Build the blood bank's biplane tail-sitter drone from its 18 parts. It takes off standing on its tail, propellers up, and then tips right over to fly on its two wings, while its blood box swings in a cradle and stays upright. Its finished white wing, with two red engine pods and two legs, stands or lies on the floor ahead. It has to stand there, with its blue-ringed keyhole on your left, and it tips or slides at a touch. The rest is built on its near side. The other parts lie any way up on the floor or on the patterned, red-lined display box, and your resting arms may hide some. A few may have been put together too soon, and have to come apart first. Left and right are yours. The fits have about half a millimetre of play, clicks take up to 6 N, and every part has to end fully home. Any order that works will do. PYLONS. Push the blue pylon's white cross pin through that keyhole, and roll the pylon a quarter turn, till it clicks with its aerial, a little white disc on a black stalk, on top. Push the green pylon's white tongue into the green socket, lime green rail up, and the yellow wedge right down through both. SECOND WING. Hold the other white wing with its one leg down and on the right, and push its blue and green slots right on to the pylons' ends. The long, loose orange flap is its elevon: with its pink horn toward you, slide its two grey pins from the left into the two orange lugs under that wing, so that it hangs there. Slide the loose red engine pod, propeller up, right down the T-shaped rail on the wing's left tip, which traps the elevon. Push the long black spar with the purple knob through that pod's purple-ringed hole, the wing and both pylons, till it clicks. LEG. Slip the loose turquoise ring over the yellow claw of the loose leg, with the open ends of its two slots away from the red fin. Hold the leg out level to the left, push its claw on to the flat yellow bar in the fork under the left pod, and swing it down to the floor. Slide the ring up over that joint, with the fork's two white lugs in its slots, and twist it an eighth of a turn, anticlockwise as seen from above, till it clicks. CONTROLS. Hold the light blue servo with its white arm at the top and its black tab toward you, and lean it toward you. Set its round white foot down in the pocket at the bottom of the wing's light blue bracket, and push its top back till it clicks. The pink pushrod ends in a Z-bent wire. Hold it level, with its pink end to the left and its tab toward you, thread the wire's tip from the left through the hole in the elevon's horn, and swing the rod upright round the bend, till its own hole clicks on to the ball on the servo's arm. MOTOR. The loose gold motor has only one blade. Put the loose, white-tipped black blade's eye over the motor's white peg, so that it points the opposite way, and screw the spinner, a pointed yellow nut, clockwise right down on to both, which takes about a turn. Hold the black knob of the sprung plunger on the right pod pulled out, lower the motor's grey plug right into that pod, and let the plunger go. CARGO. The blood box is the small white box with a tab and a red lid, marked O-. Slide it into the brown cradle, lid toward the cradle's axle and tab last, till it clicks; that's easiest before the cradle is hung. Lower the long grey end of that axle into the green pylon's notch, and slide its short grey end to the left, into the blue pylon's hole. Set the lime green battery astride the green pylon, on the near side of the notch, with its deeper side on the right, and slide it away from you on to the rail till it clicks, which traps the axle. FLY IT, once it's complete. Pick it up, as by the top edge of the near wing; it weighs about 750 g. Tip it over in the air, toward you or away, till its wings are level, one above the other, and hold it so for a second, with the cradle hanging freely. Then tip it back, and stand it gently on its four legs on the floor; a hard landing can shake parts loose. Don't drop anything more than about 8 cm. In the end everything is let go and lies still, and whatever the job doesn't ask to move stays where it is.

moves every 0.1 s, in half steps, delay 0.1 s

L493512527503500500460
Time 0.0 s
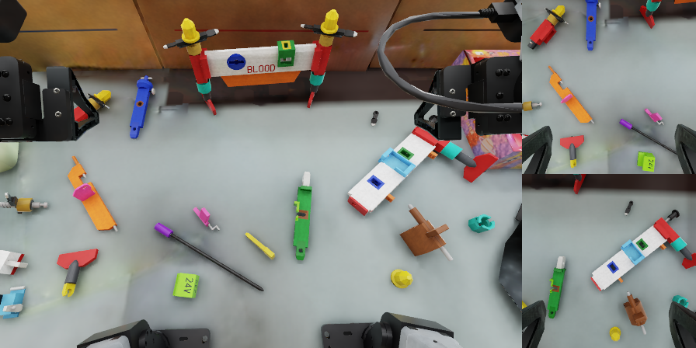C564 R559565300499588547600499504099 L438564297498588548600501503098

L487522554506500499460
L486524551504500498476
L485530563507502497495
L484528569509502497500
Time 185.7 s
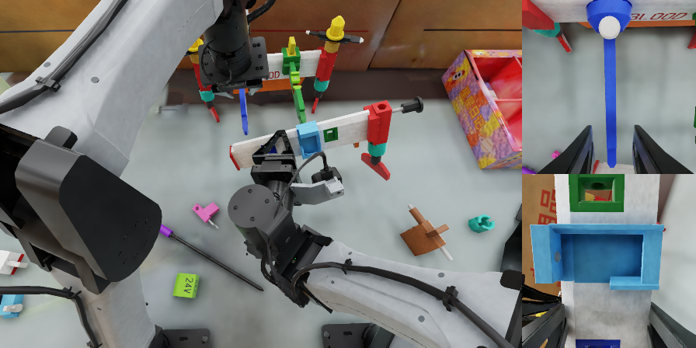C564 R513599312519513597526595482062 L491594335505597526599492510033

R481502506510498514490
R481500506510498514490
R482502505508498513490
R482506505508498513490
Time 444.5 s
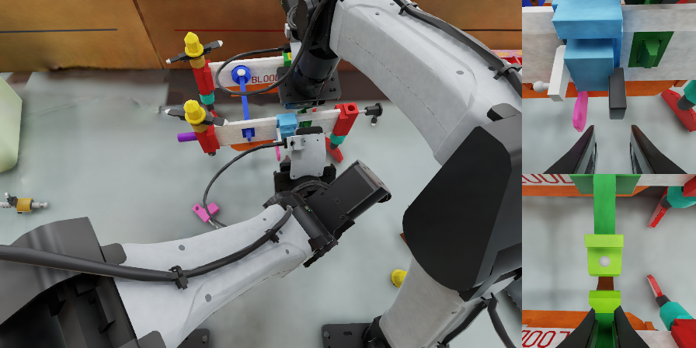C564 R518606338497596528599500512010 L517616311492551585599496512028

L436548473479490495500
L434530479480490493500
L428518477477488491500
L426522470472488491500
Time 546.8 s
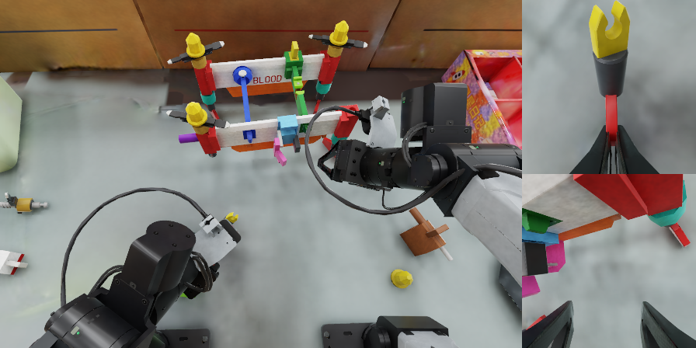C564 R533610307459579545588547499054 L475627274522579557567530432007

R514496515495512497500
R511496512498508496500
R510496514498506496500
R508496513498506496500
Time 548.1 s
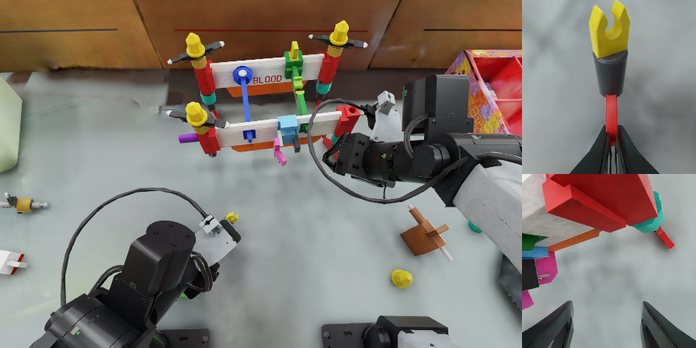C564 R535610309463581546589545492054 L475627274522579557567530432007

R551514511479540495500
R560516508476546496500
R560518501476548496500
R562518499476550493500
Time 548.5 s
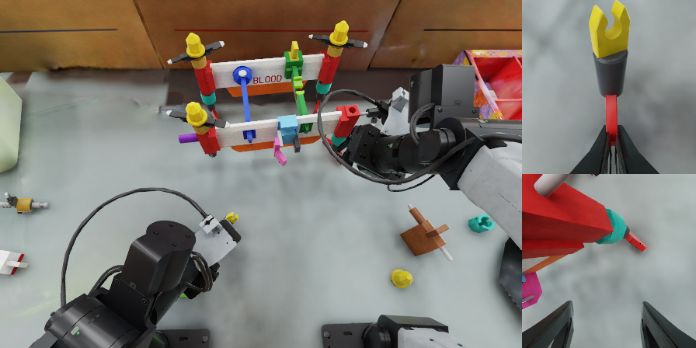C564 R543611312473586544587541472054 L475627274522579557567530432007

R562518495476550493500
R562516495476550493500
R565516491479552492500
R566516490478552490500
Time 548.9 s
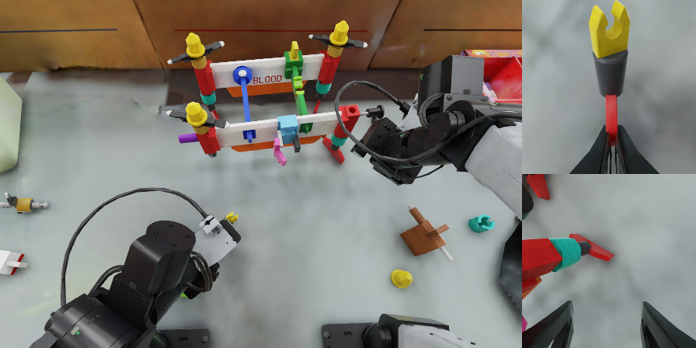C564 R553613314486591540578535447054 L475627274522579557567530432007

R566514485478552490500
R567514484478552490500
R567512481481554489500
R566512478479554488500
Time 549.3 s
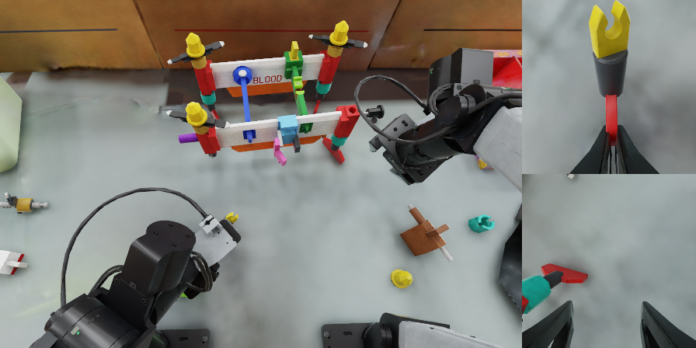C564 R562614314498594534565527429054 L475627274522579557567530432007

R566510475480554486500
R567508474480554486500
R568508469481554485500
R568508469481554485500
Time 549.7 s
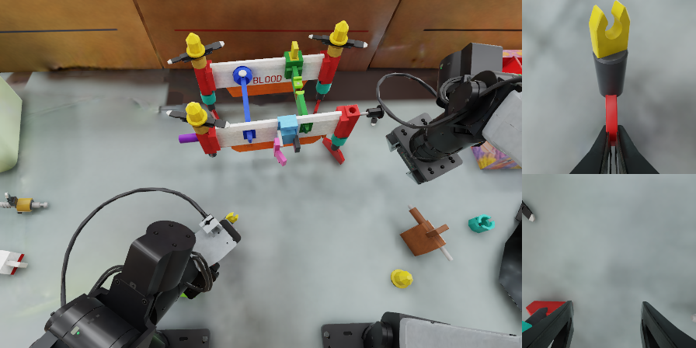C564 R573615313512596524542517411054 L475627274522579557567530432007

R567506466483552483500
R567504464482552480500
R566502461482552480500
R567500459483552479500
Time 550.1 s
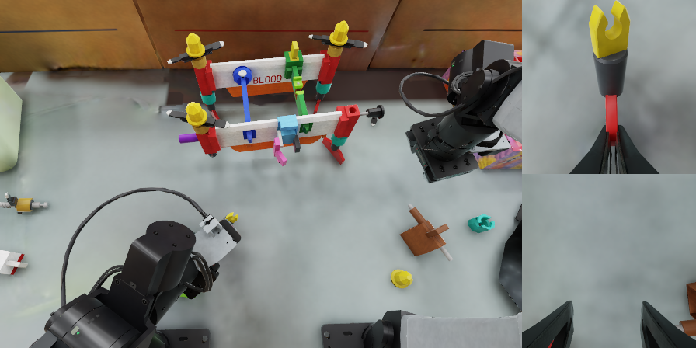C564 R584616311524596514519510402054 L475627274522579557567530432007

R569498458482552477500
R568498455483552476500
R566494454484552474500
R564494450484552474500
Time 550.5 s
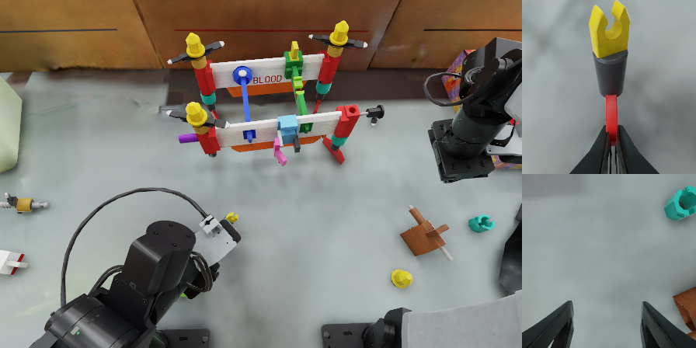C564 R594615307535594503494505400054 L475627274522579557567530432007

R565490448483552471500
R564488447483550471500
R554514440478548468500
R542536437476542468500
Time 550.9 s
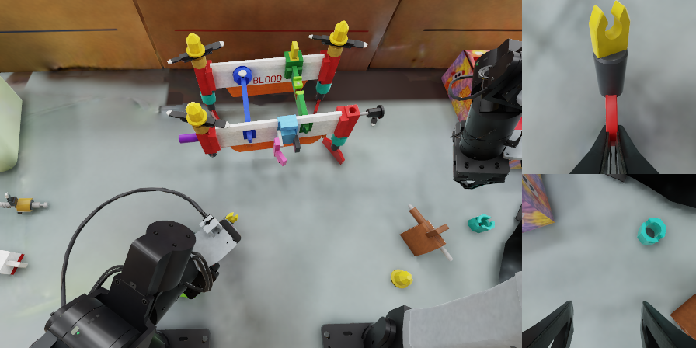C564 R604614303544589489469504405054 L475627274522579557567530432007

R526540445477532474500
R519542445478526475500
R518536449481522475500
R517534451483520476500
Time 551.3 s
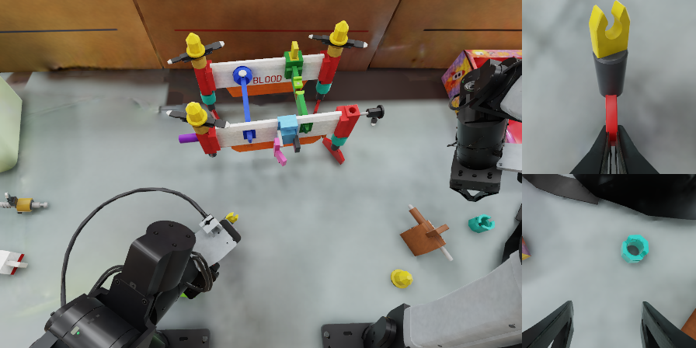C564 R609620298550583476454502411054 L475627274522579557567530432007

R515530454483516479500
R511524459484512481500
R510518461484510484500
R509516462483508486500
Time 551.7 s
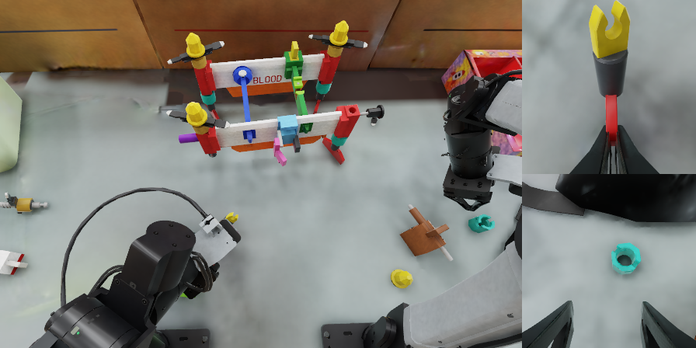C564 R610624294555578469447504415054 L475627274522579557567530432007

R507518461483508486500
R506518460482508487500
R504518459482508487500
R504514463484506489500
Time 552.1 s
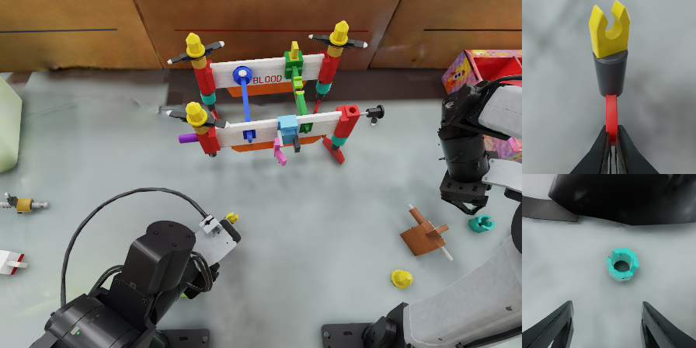C564 R611626293557575466444505417054 L475627274522579557567530432007

R502510465484502491500
R502506470485500494500
R501504471485500497500
R499502473485500497500
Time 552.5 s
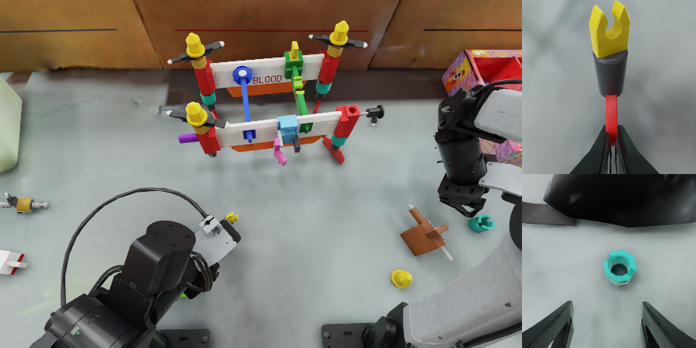C564 R612627292558573464442506419054 L475627274522579557567530432007

R498502472485500497500
R498504472487500498500
R498502479488500499500
R499500487493500500500
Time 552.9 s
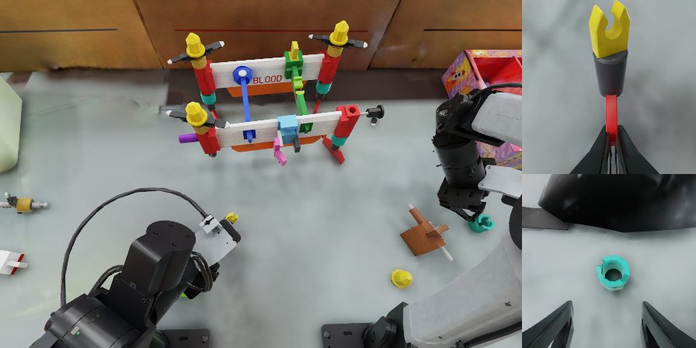C564 R612627290559571462442504418054 L475627274522579557567530432007

R499498494
hold
hold
hold
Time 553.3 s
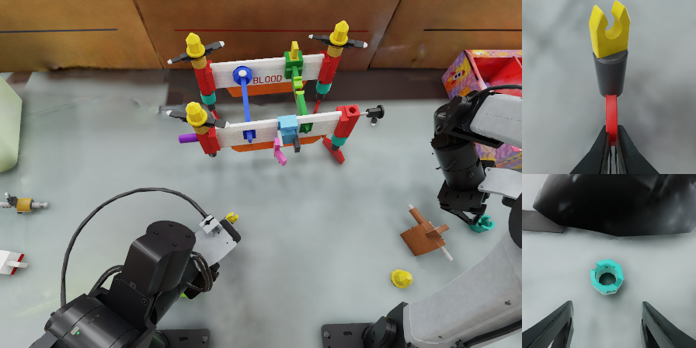C564 R612627288559570459442502418054 L475627274522579557567530432007

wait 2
R505506496502488501500
R510514492500476503500
R514516490500468503500
R524504504507462500500
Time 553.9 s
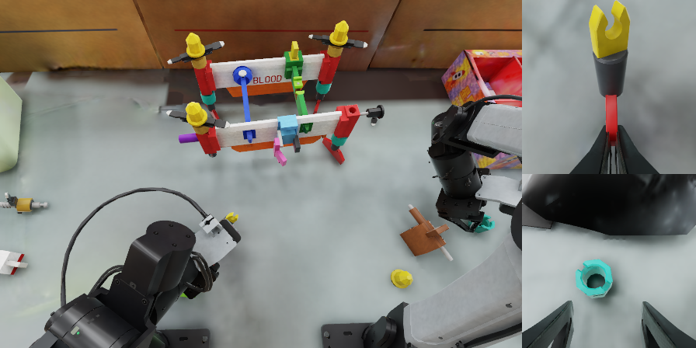C564 R611631284559570459446497416054 L475627274522579557567530432007

R532502517512470496500
R536504522511478495500
R534506524511486495500
R526502523509490494500
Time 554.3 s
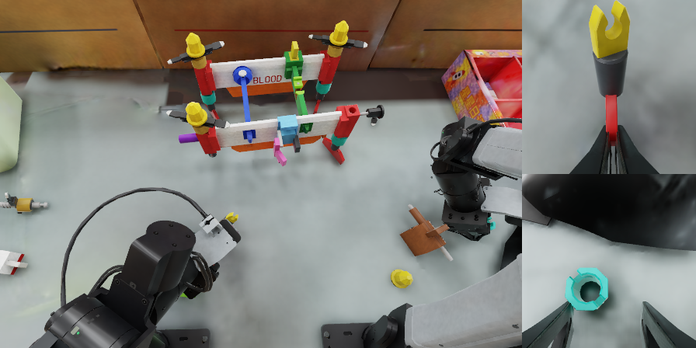C564 R614633283562571467456497410054 L475627274522579557567530432007

R520502517508494496500
R519504515506494495500
R519508511505496496500
R519510508504496498500
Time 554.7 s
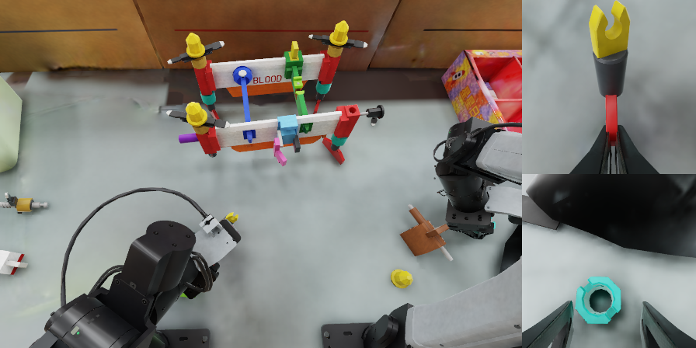C564 R616634283564571469458499409054 L475627274522579557567530432007

R518512505
R514510508
R510508510
R506504512504496498500
